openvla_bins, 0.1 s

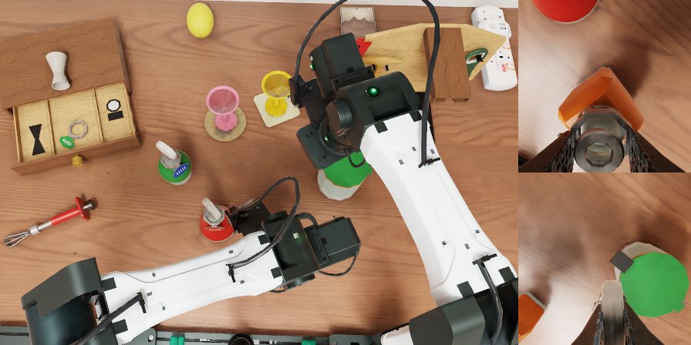R 103 -43 730, -11 14 98, 87 -46 16, 11. L 13 145 765, -11 15 98, 84 -51 17, 36. Camera 869, 0 -32 -95

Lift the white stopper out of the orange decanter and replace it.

128 128 128 128 128 128 0 128 128 129 128 128 128 0
